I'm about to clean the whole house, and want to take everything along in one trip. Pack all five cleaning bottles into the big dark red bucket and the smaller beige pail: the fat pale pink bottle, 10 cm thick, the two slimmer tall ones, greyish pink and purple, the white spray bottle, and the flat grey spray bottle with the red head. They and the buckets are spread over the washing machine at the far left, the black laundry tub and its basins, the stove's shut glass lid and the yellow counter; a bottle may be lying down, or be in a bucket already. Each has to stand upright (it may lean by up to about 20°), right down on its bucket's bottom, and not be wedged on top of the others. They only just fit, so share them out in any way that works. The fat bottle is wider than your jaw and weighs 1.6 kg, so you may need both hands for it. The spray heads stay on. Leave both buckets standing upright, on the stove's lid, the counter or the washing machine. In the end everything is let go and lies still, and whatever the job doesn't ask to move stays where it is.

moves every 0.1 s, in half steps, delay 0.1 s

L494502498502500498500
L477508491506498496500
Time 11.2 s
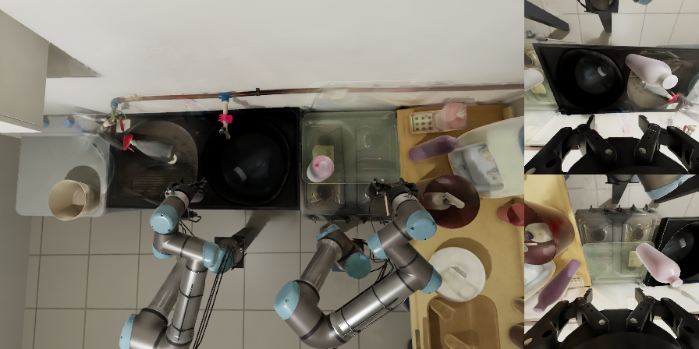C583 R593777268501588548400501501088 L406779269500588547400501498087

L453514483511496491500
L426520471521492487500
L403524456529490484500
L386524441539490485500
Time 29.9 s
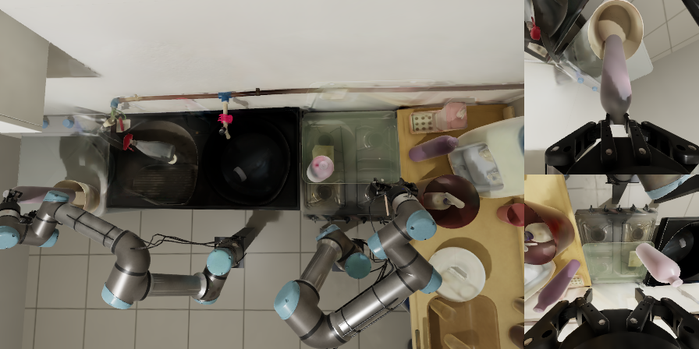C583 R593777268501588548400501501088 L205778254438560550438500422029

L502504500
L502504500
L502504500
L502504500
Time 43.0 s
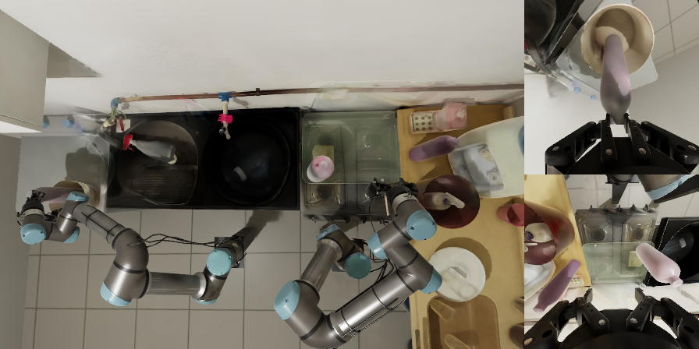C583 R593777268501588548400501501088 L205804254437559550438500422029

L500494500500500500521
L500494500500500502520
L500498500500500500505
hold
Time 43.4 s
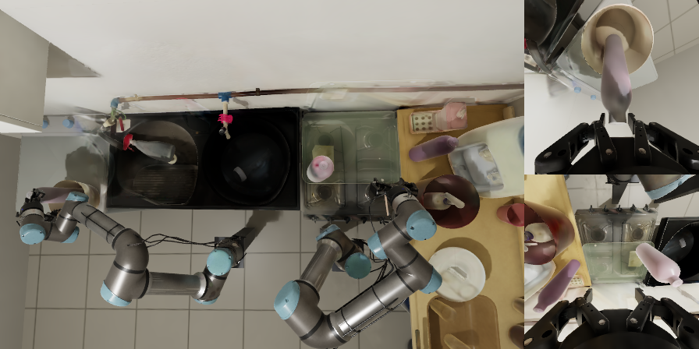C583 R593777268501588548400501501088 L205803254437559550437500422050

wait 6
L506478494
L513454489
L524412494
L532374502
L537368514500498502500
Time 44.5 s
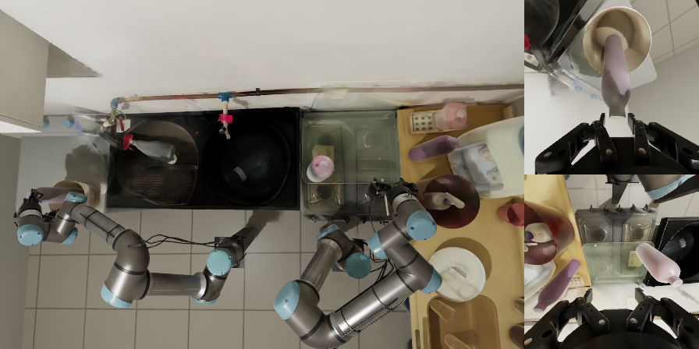C583 R593777268501588548400501501088 L206799253437560550438500422050

L540374523
L532408522
L521440517
L513466511
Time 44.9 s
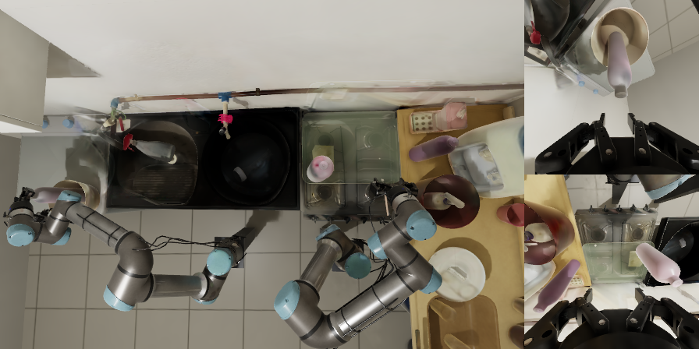C583 R593777268501588548400501501088 L210785255437559550438500421050

L506482506
L504490504
L502494502
L502496502
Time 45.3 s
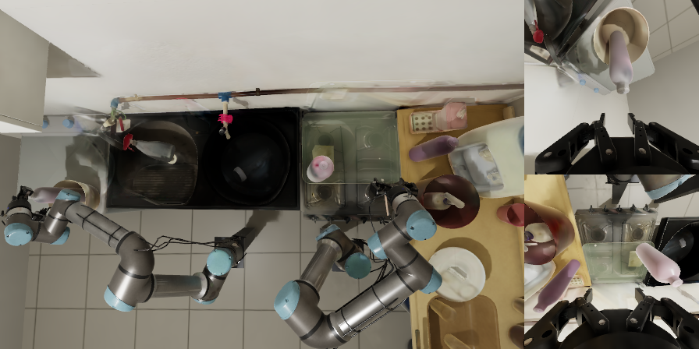C583 R593777268501588548400501501088 L211782256436559550438500421050

hold
hold
hold
L505516514502498496500
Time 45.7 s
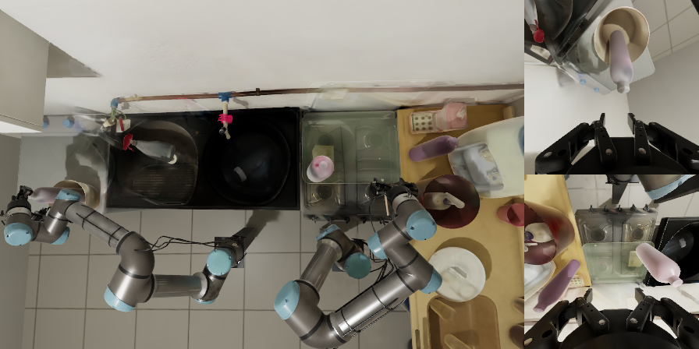C583 R593777268501588548400501501088 L212781256436559550438500421050

L519556553501496488500
L545616609502494474500
L583688671501490460500
L574670651500492464500
L613718689497490456500
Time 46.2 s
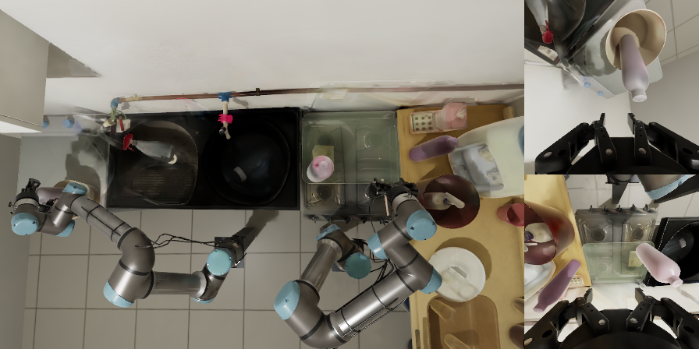C583 R593777268501588548400501501087 L216791268440564549440506420050

L589670640496492466500
L632718676493488458500
L607672631494490468500
L655720662489486461500
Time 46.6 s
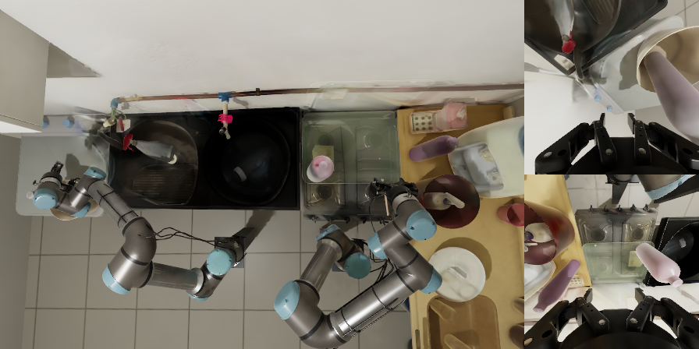C583 R593777268501588548400501501087 L229814288449573546445514418050

L624672622490490471500
L672714643484486465500
L635666605486488473500
L676702619482484469500
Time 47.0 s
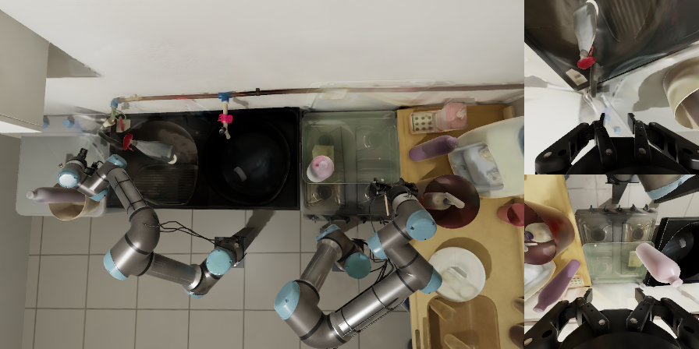C583 R593777268501588548400501501087 L245836305458581541452518414050

L638656585486488477500
L670680589482486475500
L684684582478486477500
L648648562483488483500
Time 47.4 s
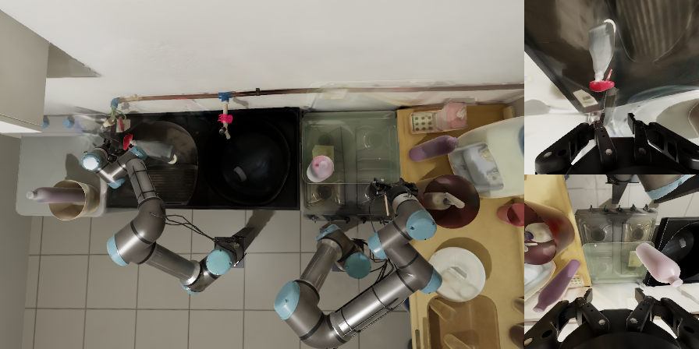C583 R593777268501588548400501501087 L264856317465588534459518411050

L644638551483488485500
L611608535485490489500
L578578521489494493500
L549552511492496497500
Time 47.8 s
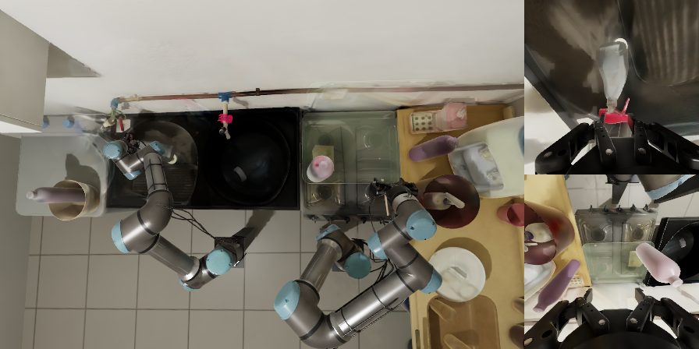C583 R593777268501588548400501501087 L281872325469592526464514408050

L528532504
L514520499
L508514497
L504512496
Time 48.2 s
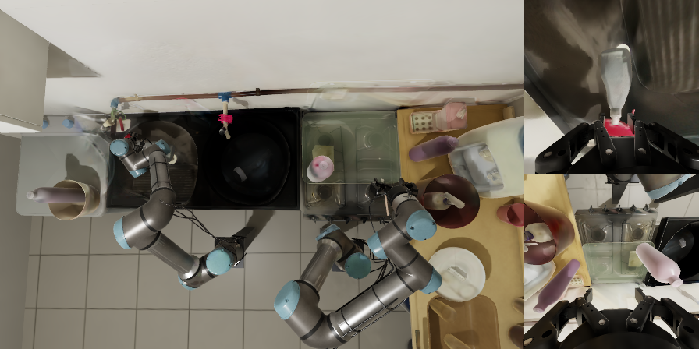C583 R593777268501588548400501501087 L286876326470592524465512407050

L502510496
L502506498
hold
hold
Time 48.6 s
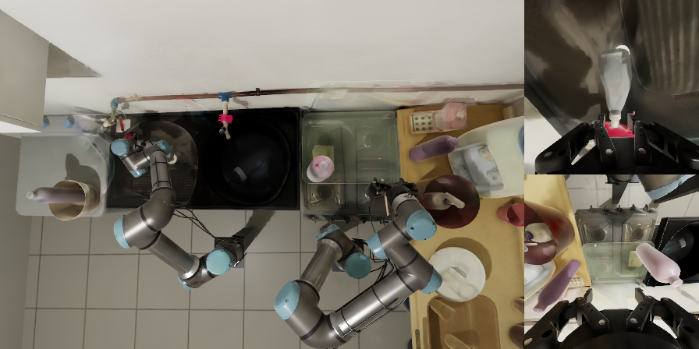C583 R593777268501588548400501501087 L286877326470593523465512407050

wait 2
L494508504
L488518507
L485524509
L481528513
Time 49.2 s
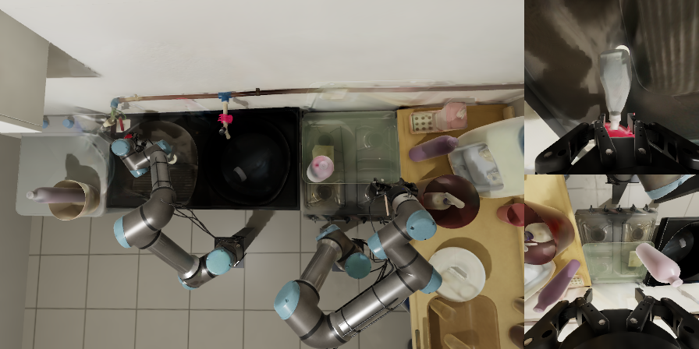C583 R593777268501588548400501501087 L286879326470593522465511407050

L477534514
L477536514
L475538516
L477538516
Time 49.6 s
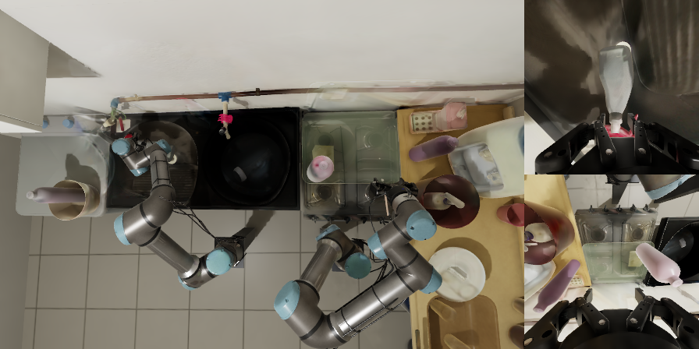C583 R593777268501588548400501501087 L284883327470593522465512407050

L475538516
L475538516
L477534514
L483524509502500500460
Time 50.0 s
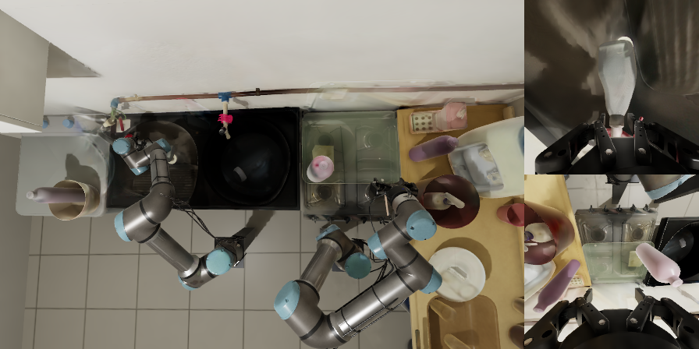C583 R593777268501588548400501501087 L281888329470593523465512407050

L488516507502500500460
L492508505502500500460
L494502502
L496500502500500500460
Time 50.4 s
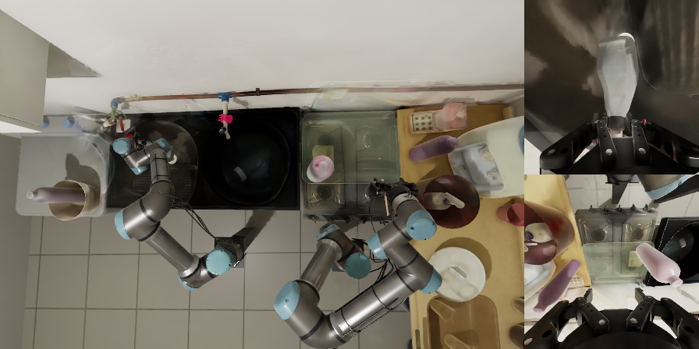C583 R593777268501588548400501501087 L280891330471593523465512407038

L496498500500500500464
L496498500500500500464
L496498500500500500464
L496498500
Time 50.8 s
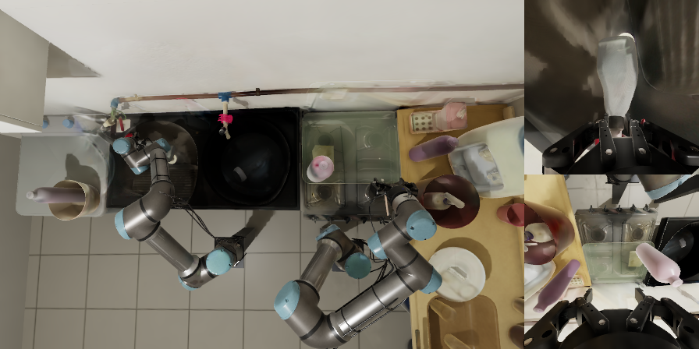C583 R593777268501588548400501501087 L280891330471593523465512407035

L496498500
L496498500
L496498500
L496498500
L496498500
L508482499507506508490
L520464501511510515490
L540434497518520527490
L558406494522526537490
L567380490527530542490
L575366481527534546490
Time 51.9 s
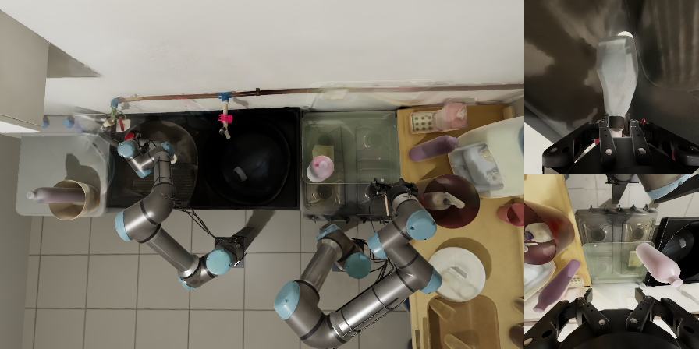C583 R593777268501588548400501501087 L284885329464588530458514410035

L578350471529534548490
L582340463529536550490
L562374468523526539490
L559368458522526537490
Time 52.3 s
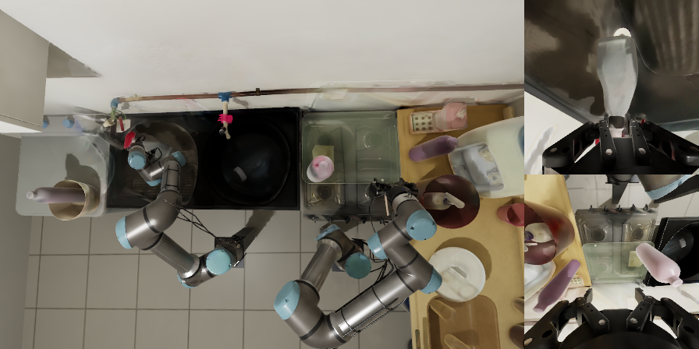C583 R593777268501588548400501501087 L293869327454576546443514419035

L559362450522526537490
L558346438522528537490
L545376449518522529490
L542368443518522529490
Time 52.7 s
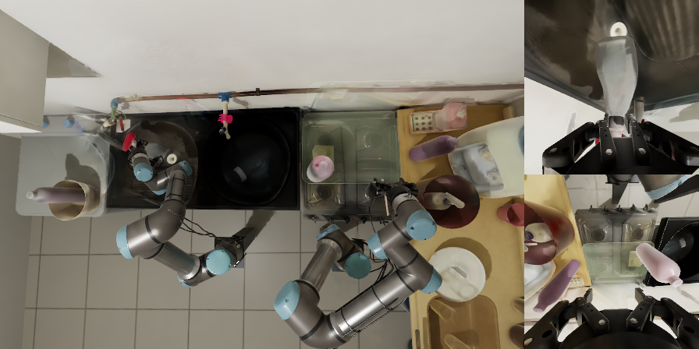C583 R593777268501588548400501501087 L300853321449564557432511427035

L534362436518520527490
L531346424518520529490
L520376437514514523490
L509368429513512519490
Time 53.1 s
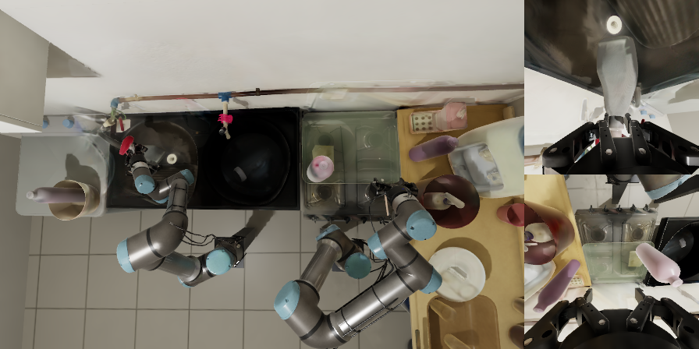C583 R593777268501588548400501501087 L305837314448554566425508434035

L501362424511512517490
L485350417509510513490
L472338408507508512490
L473374428505504508490
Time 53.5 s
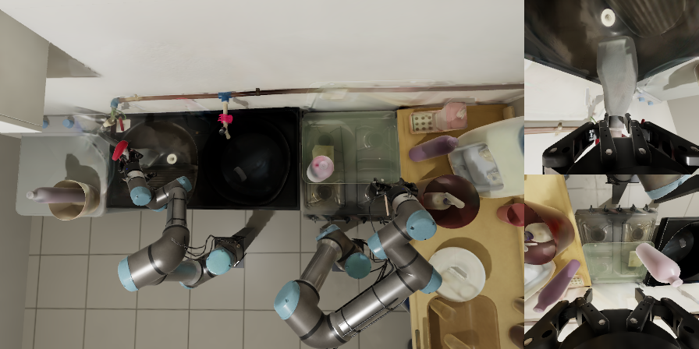C583 R593777268501588548400501501087 L305821305448547571421506438035

L465372424
L457366425
L450352417
L460380432
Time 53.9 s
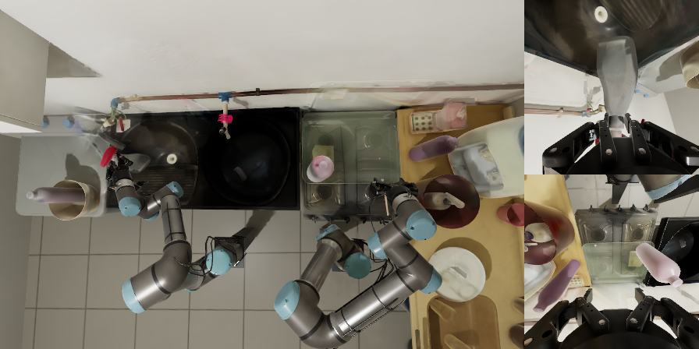C583 R593777268501588548400501501087 L301806296448545572421504439035

L455374429
L460386434
L460388436
L471414452
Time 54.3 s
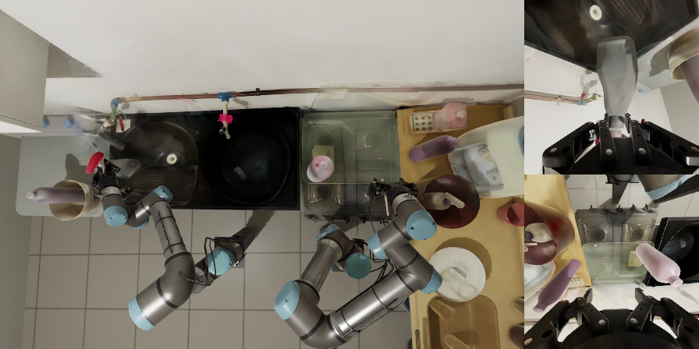C583 R593777268501588548400501501087 L296792288447545572421504439035

L480440467
L489462481
L495478490
L498484494
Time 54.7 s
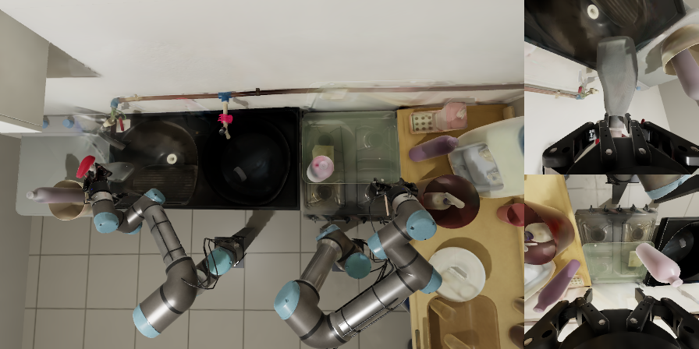C583 R593777268501588548400501501087 L293784283447545572421504439035

L498488496
L500490498
L500494498
hold
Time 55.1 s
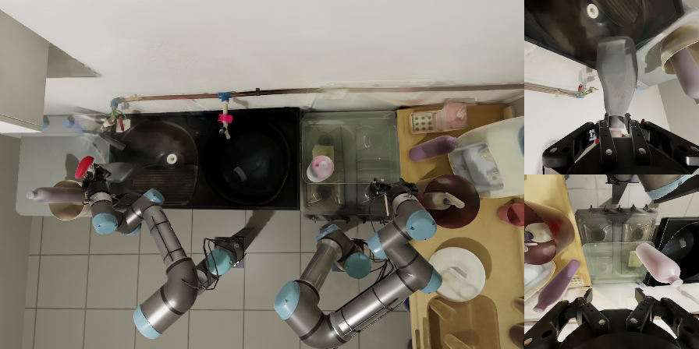C583 R593777268501588548400501501087 L293783282447544572421504439035

hold
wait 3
L484502499
L439500490
L372496470498498498490
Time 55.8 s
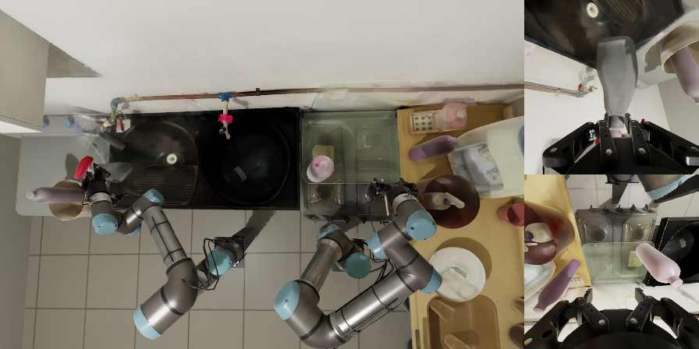C583 R593777268501588548400501501087 L292782282447544573421504439035

L298496439
L231500397498496500490
L273502407
L247510366500496500490
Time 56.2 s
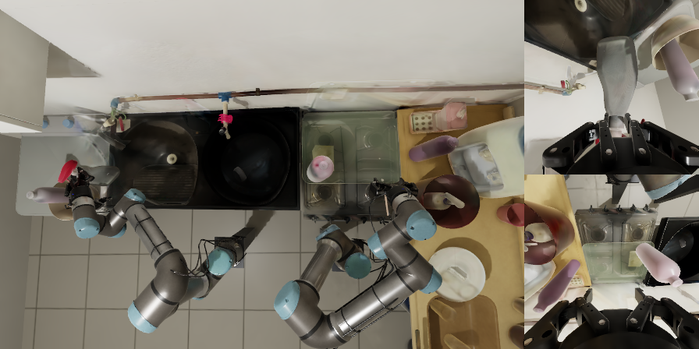C583 R593777268501588548400501501087 L272782277447545572421504439035

L317510392
L294518353502496502490
L288524323502494502490
L330522351
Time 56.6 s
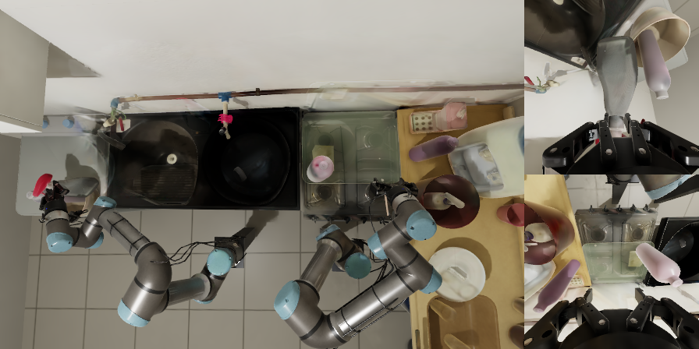C583 R593777268501588548400501501087 L245783262445544571422504438035

L339524342502496502490
L379522370
L416516405
L448512439
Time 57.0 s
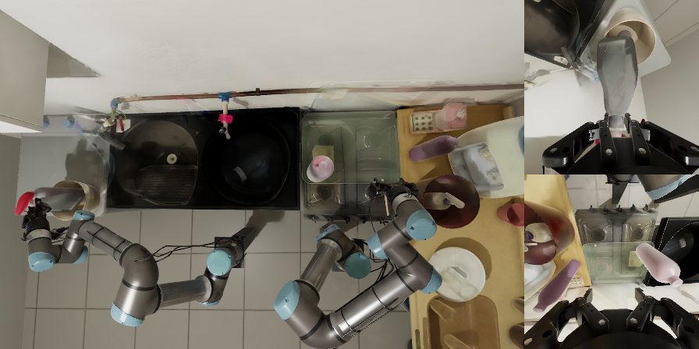C583 R593777268501588548400501501087 L226785244444543570423504436035

L472508466
L485506483
L493504492
L496504496
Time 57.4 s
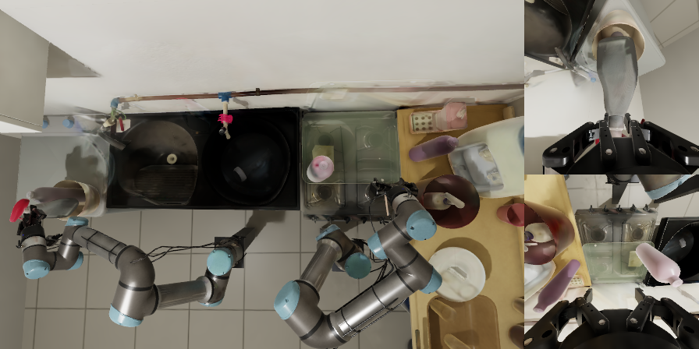C583 R593777268501588548400501501087 L221786238443543570423504436035

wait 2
L502500504
L502500504
L502498504
L502498504
L502498504
hold
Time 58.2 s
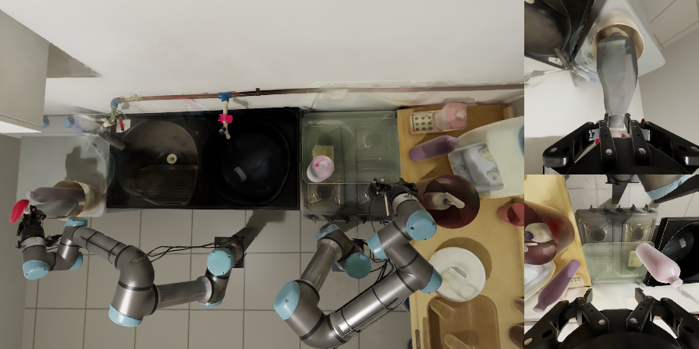C583 R593777268501588548400501501087 L220786238444543570423504436035

hold
hold
hold
hold
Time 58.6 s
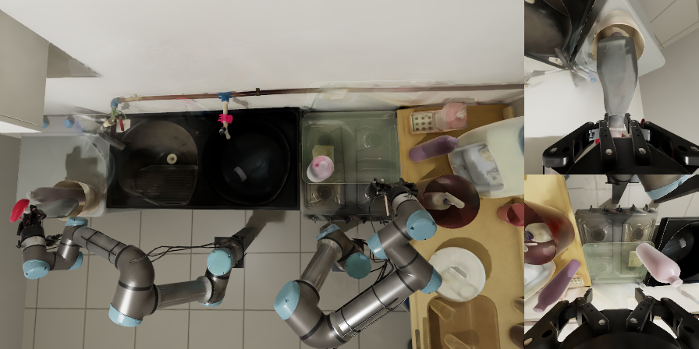C583 R593777268501588548400501501087 L221786238443543570423504436035

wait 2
L498512500502498502490
L496524502
L494536504
L492542507
L492548507
L492550507500498498490
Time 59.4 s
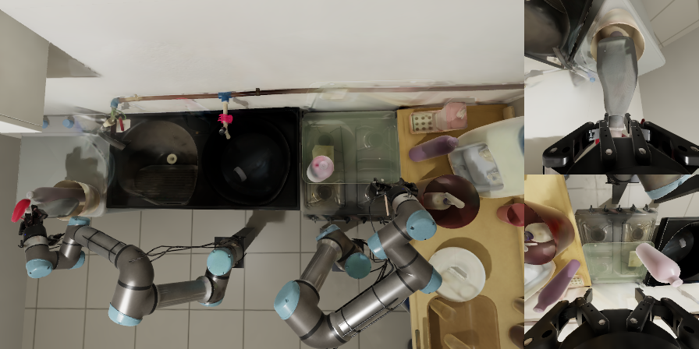C583 R593777268501588548400501501087 L220788238442542570424504435035

L492552507
L494554506
L494556506
L494556506
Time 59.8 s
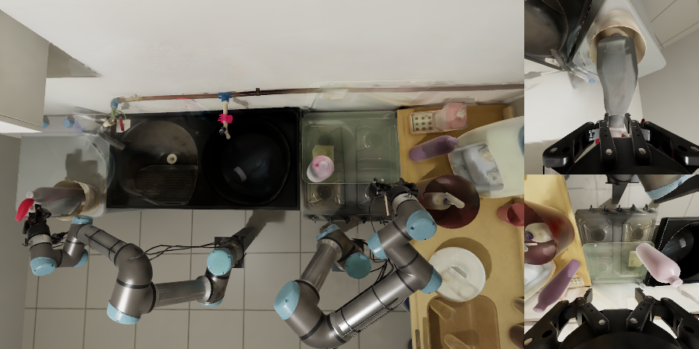C583 R593777268501588548400501501087 L219794239442542570424504435035

L494554506500498500490
L494556506
L494556506
L494556504
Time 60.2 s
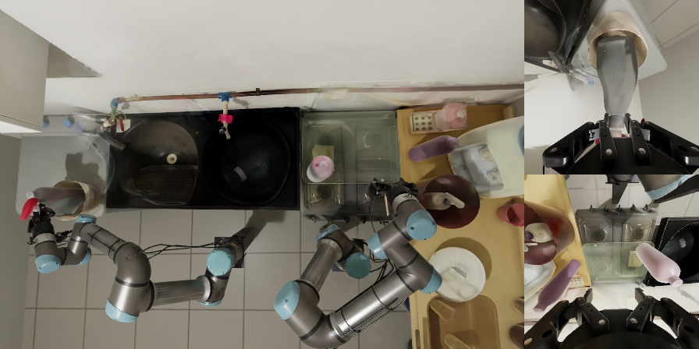C583 R593777268501588548400501501087 L219800240442542570424504435035

L496556504
L496556504
L496556504
L496556504
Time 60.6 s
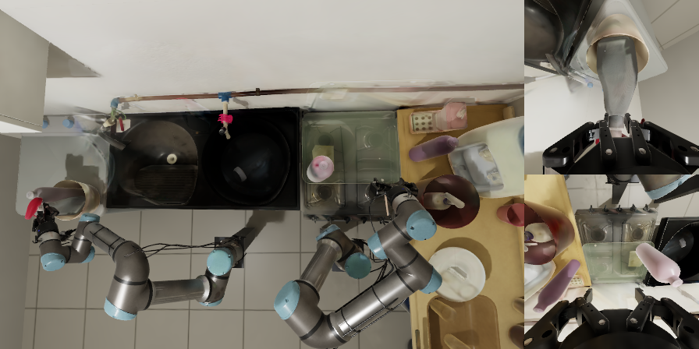C583 R593777268501588548400501501087 L218805240441541570425504434035

L496558506
L496558506
L496558506
L496556504
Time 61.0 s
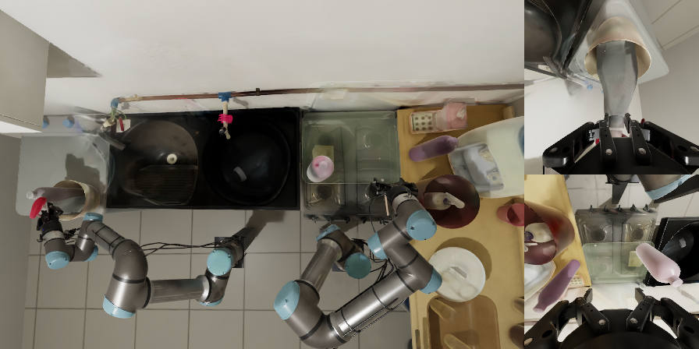C583 R593777268501588548400501501087 L218811240441541570425504434035

L496552504
L496550504
L496546504
L496542504
